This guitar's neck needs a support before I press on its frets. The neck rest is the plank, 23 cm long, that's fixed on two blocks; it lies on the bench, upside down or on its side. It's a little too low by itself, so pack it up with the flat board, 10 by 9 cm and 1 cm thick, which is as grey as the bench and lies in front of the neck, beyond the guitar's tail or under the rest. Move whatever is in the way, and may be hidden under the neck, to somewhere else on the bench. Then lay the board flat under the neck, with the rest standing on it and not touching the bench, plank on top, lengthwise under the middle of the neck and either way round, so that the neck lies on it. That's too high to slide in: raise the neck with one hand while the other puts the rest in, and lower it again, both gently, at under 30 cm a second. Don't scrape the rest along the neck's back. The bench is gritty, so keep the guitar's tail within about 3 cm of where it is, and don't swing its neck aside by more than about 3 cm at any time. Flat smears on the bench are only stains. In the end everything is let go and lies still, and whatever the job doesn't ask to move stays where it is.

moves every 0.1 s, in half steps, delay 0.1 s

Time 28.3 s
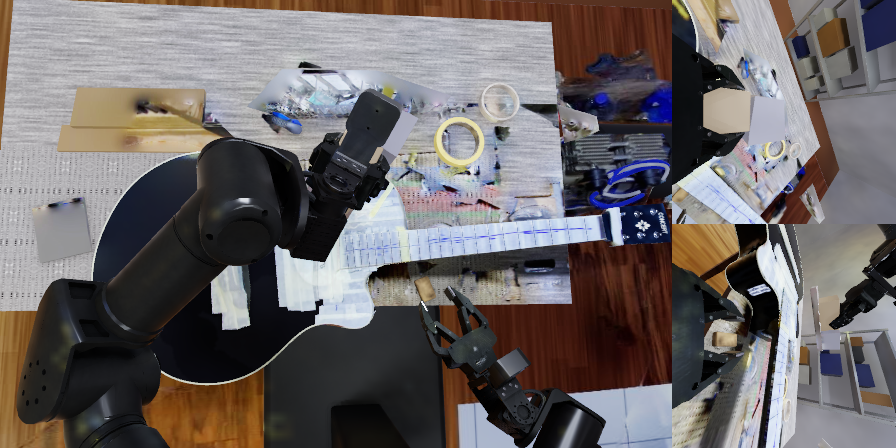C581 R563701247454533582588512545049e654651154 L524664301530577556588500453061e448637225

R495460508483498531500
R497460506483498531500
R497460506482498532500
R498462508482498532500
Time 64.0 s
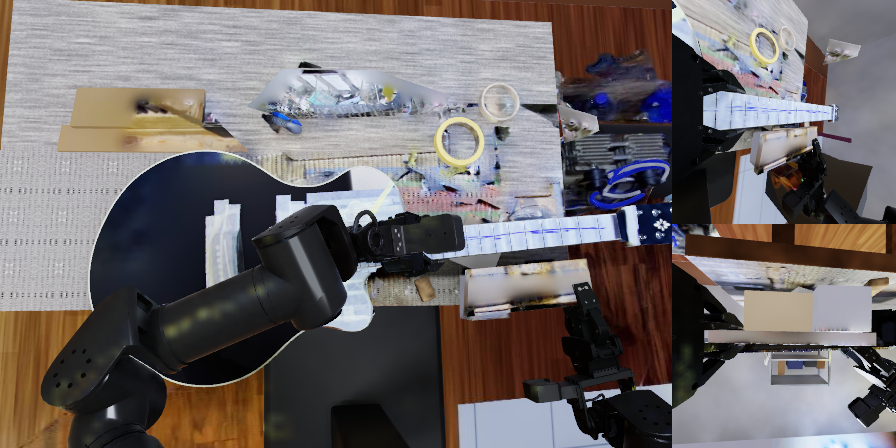C581 R623690252482500598500400500018e678622179 L560688268574566507511499401053e449644220

L496478505502500496490
L496480505e496502493
L496486505
L499490505
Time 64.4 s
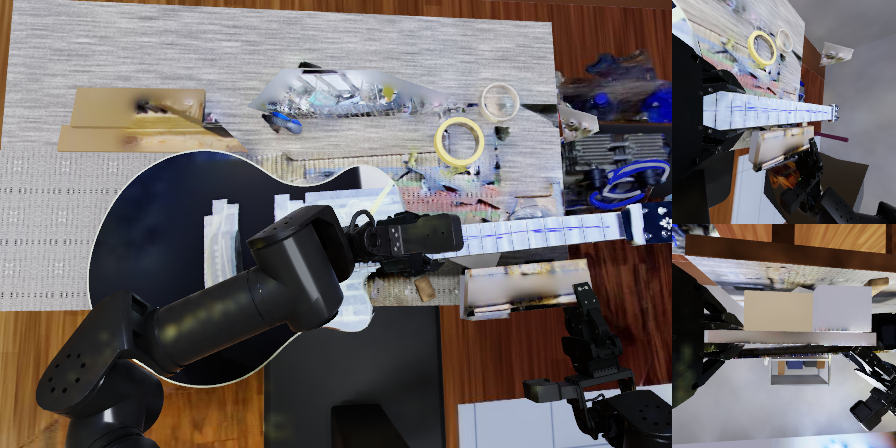C581 R623690252482500598500400500018e678622179 L560686268575565507510499401053e448644219

L499492505
L499492505
L499492505
L499494503
L499494503
L499496503
L498496501
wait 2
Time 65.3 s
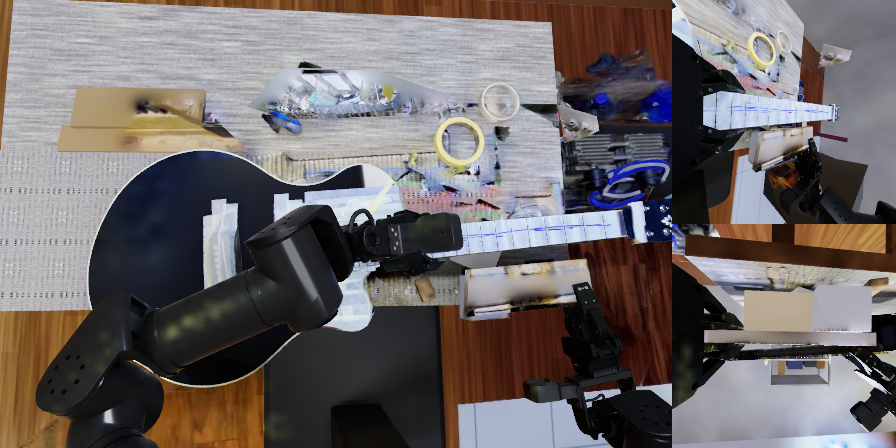C581 R623690252482500598500400500018e678622179 L560685268576565508511499401053e448644219

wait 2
R491512528
R483522554
R482518568
R483508573
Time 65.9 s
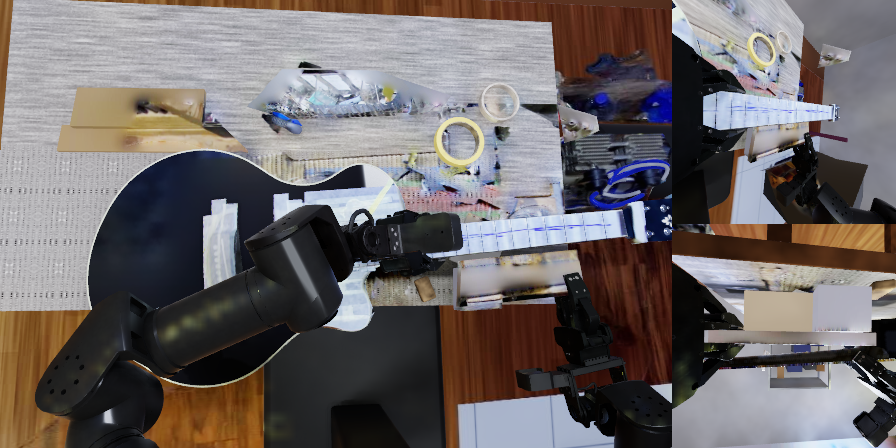C581 R621694258482502598500400502018e676626179 L560685268576565508511500401053e448644219

R482502576
R484494572
R494494552
R498498536
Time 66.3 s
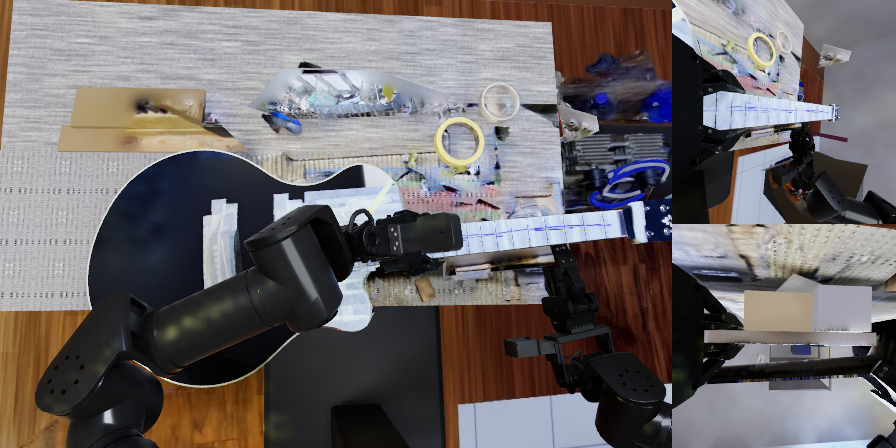C581 R617695270482502598500400502018e673632182 L560685268576565508511500401053e448644219

R501504521
R500504512
R501506506
R500506504
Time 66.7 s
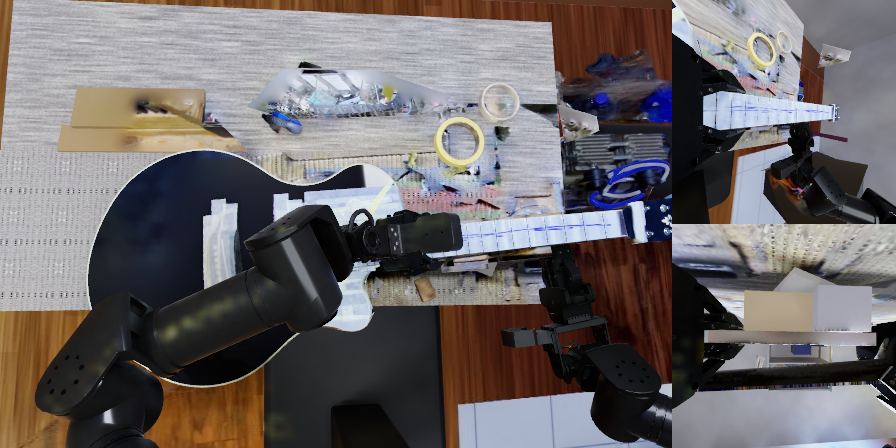C581 R617697273482501598500400501018e672634183 L560685269576565508511500401053e448644219

R502504503
R502502503
R504502502500502500518
R504502502499502498518
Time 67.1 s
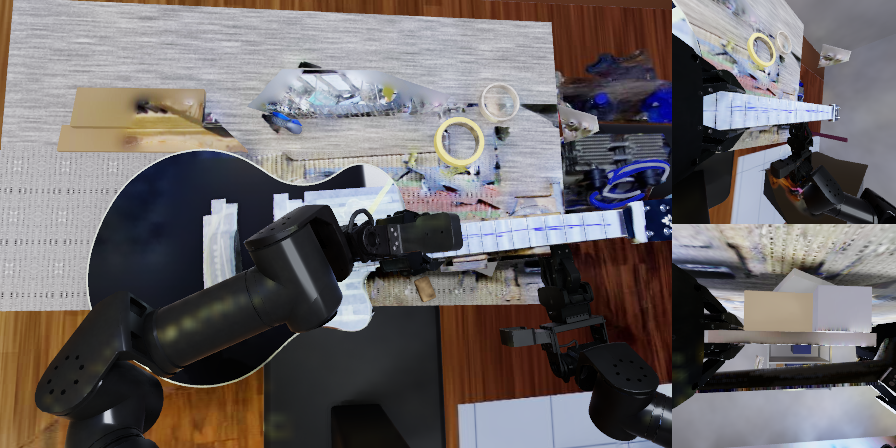C581 R617697273481500598500400500018e672635183 L560685269576565508511500401053e448644219

R504502502499502498516
R504504502499502498506
R504504502
R503502501
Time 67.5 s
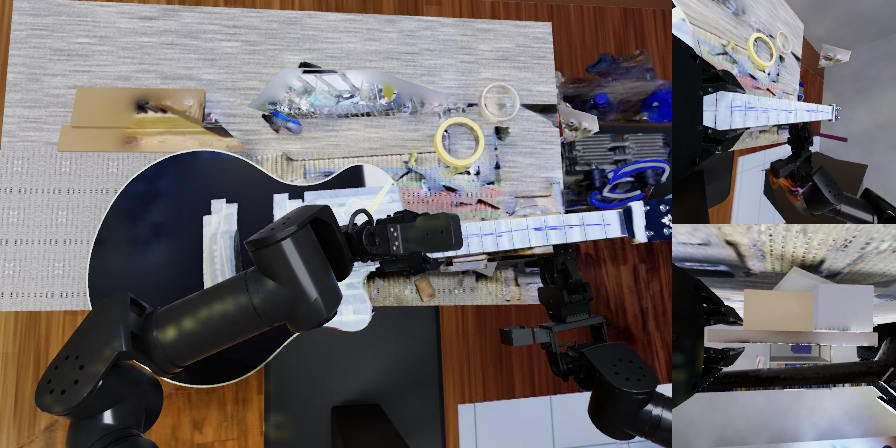C581 R617697274482500598500400500035e672635183 L559685269576565508511500401053e448644219

hold
hold
R506502475
R510502450
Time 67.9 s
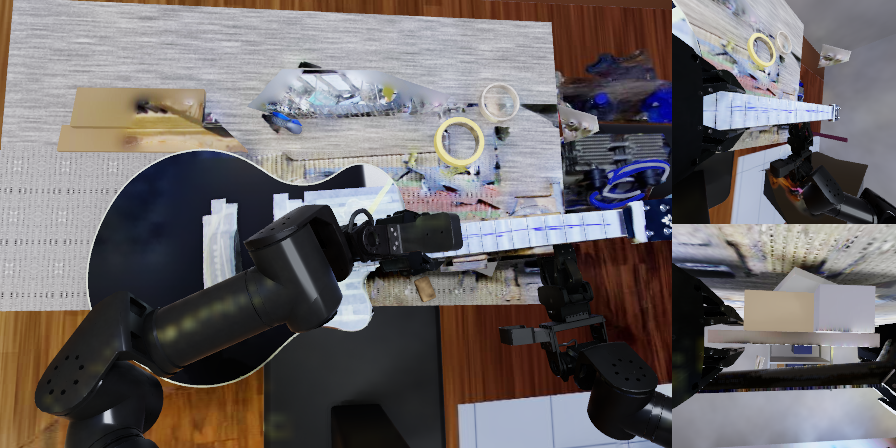C581 R617697273482500598500400500035e672635183 L559685269576565508511500401053e448644219

R507504461
R506506464
R510500462
R510504457
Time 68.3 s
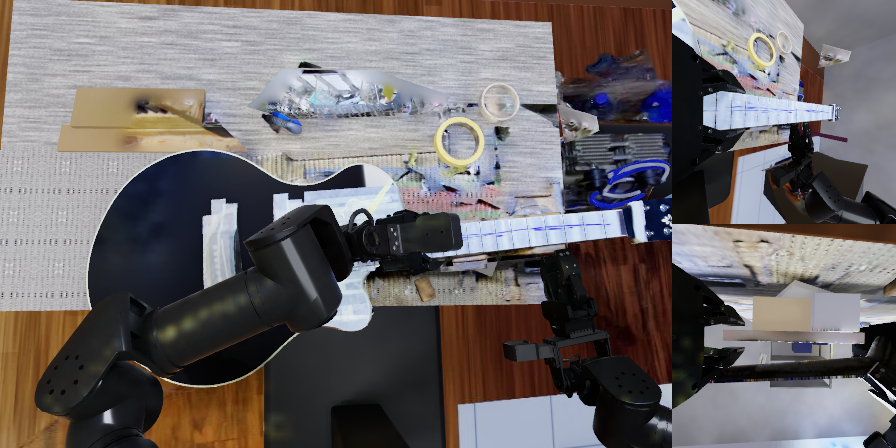C581 R619696266483499598500400499035e673633181 L559685269576565508511500401053e448644219

R505504474
R507502480
R509498481
R508500479
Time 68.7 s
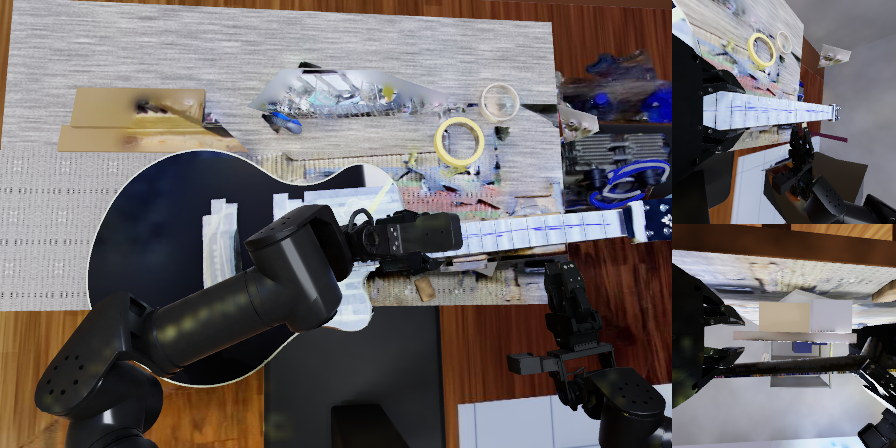C581 R620696261483500598499400500035e674631180 L559685269576565508511500401053e448644219

R506500483
R504500484
R504500484
R506502483
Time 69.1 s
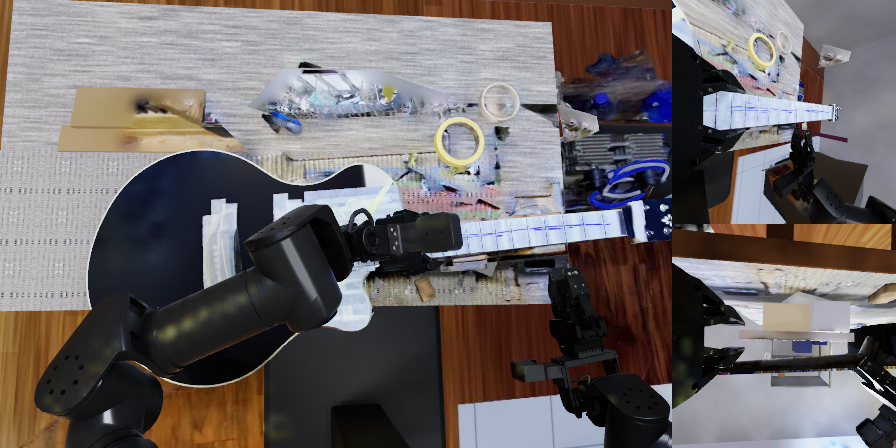C581 R622696258483500598499400500035e675629179 L559685269576565508511500401053e448644219

R507500484
R503500489
R500502496
R500502496
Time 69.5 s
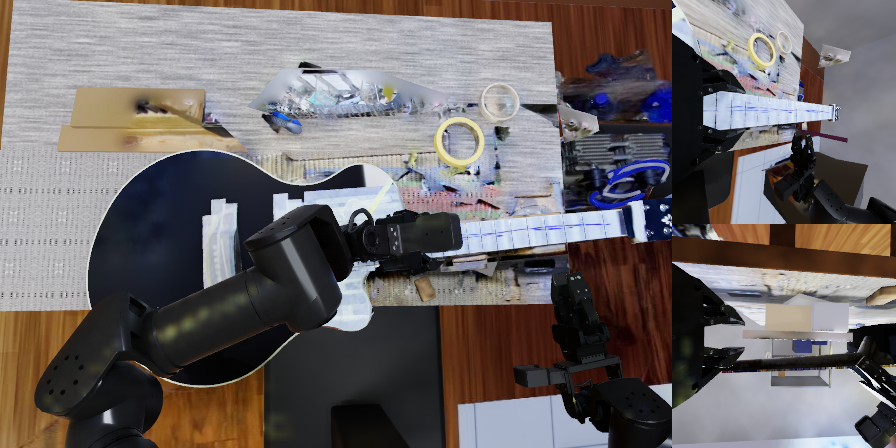C581 R622696257483500598499400500035e676628179 L559685269576565508511500401053e448644219

hold
hold
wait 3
L504512500499500503490
L507524500
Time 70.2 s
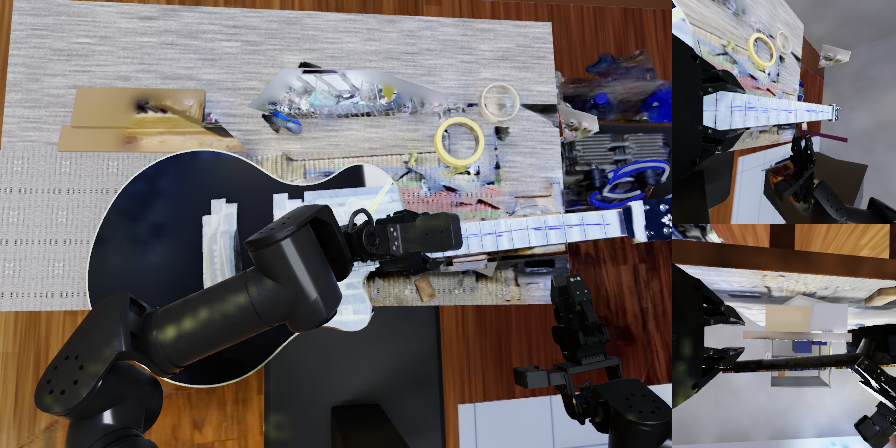C581 R622696256483500598499400500035e676628178 L559685269575565508511500401053e449644219

L507530500499500505490
L508530498499500505490
L508524498499500505490
L505520497
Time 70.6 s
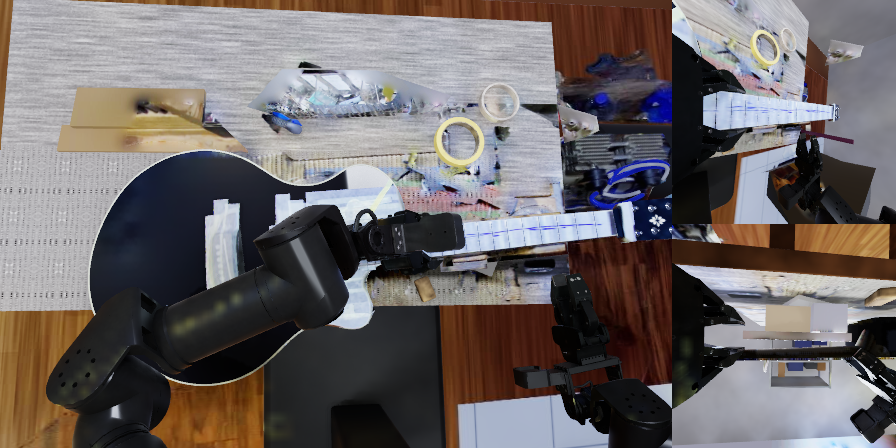C581 R622696256483500598499400500035e676628178 L560690269573568508511500401053e450645220

L505516497499500503490
L505514497
L505510497
L503504498
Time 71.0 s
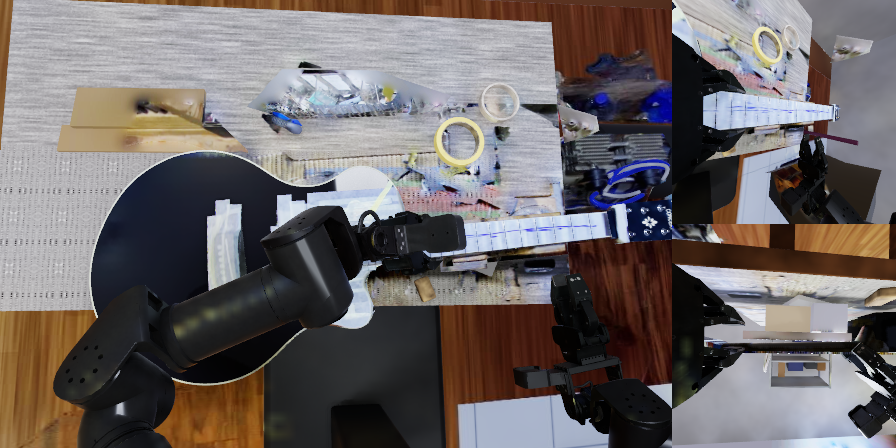C581 R622696256483500598499400500035e676628178 L561693269572569508511500401053e452645220

L502502496
L502502496
L502502496498502501529
L502502496498502501529
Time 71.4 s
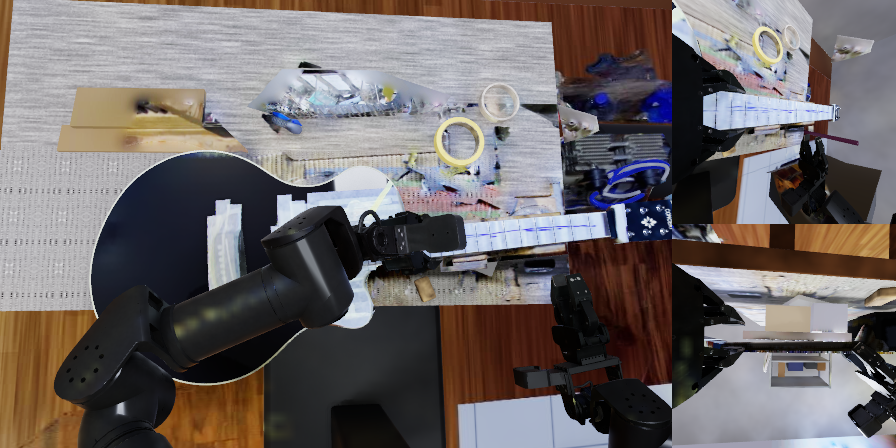C581 R622696256483500598499400500035e676628178 L561693269572569508511500401054e452646220

L501504497498500501525
L497510495498500501508
L497508495
L496506498
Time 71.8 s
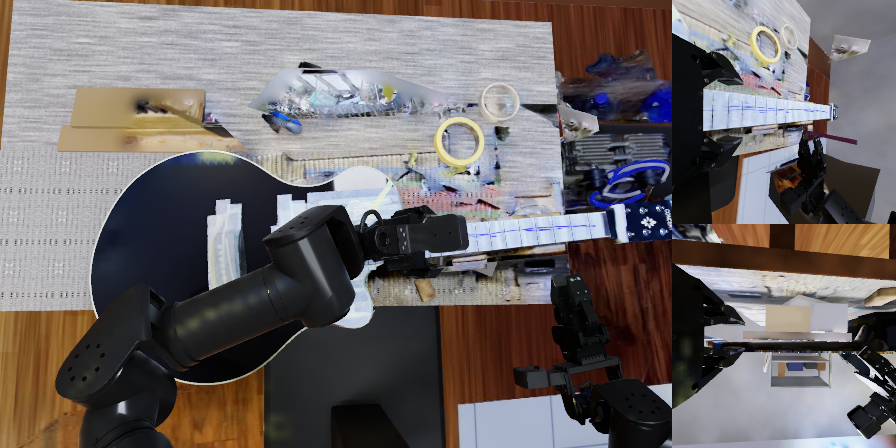C581 R622696256483500598499400500035e676628178 L562692269572569508510500401080e452645220

L497504499
L473472497
L450438494
L438416502
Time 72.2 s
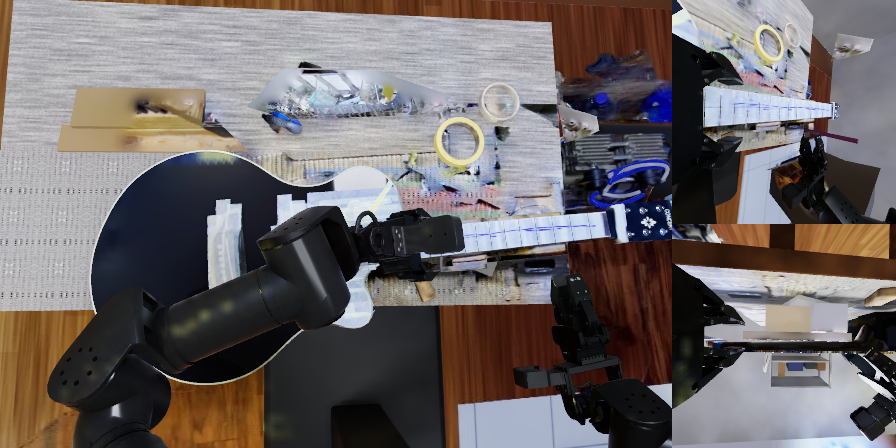C581 R622696256483500598499400500035e676628178 L558690268572569506510499401080e449644220

L439414499
L463446501
L489478504
L502496499
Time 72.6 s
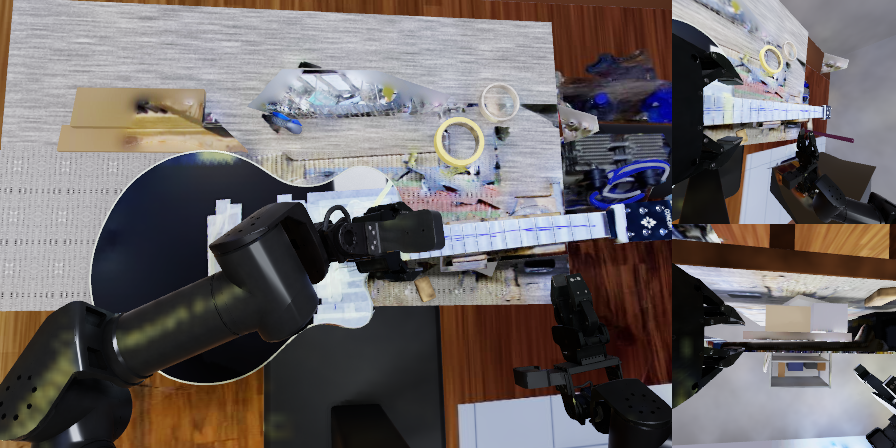C581 R622696256483500598499400500035e676628178 L548677268572569508511500401080e441637217

hold
hold
hold
hold
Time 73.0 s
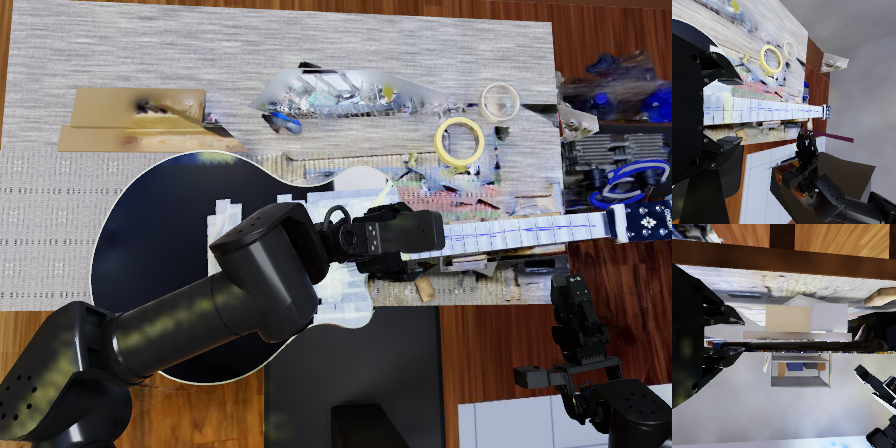C581 R622696256483500598499400500035e676628178 L549677268572569507510500401080e441637217

hold
hold
hold
hold
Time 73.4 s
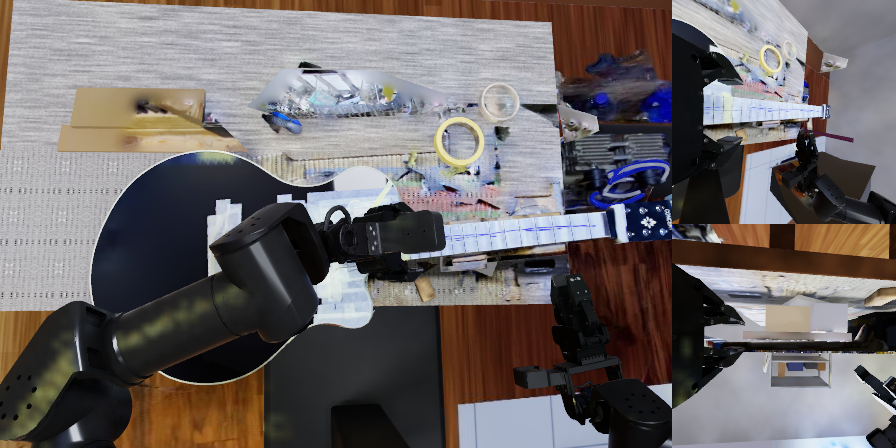C581 R622696256483500598499400500035e676628178 L549677268572569507510500401080e441637217

hold
hold
hold
hold
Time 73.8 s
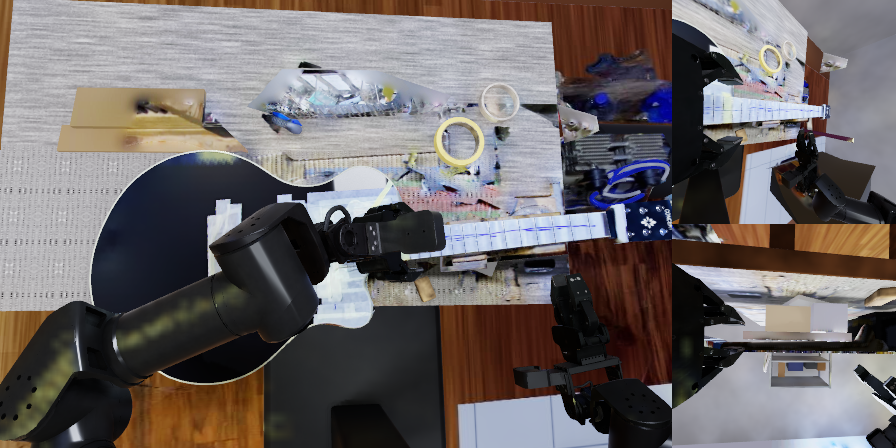C581 R622696256483500598499400500035e676628178 L549677268572569507510500401080e441637217

done
